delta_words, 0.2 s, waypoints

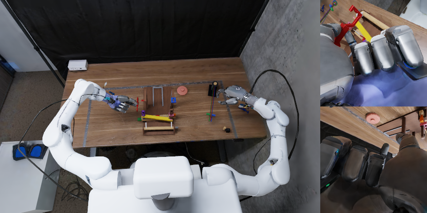R 359 1030 621, -39 91 14, 24 25 -94, 21, tips -59 -151 235, -56 -177 235, -27 -148 136, -6 -149 133, 15 -156 127. L -135 1052 597, 96 9 -26, -9 100 -2, 8, tips -49 164 224, -50 180 226, -23 156 128, -5 159 123, 14 165 116. Camera 1304, 0 87 48, 100 0 0

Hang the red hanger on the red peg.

R up 1 tipaway 0 open 2t500500500i500501500m500500500 L down 11 tipnear 2 ccw 2 tipleft 1 close 8t500500500i500500500r500500500
